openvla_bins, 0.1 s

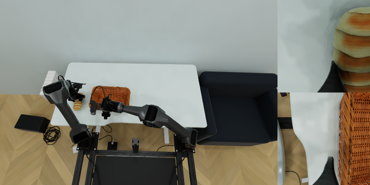R -221 113 1003, -18 20 96, 5 -98 21, 61. L -466 64 1127, 0 49 87, 100 3 -2, 54. Camera 1084, 2 -46 -89

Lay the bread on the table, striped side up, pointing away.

128 128 128 128 128 128 158 128 129 130 128 128 128 107
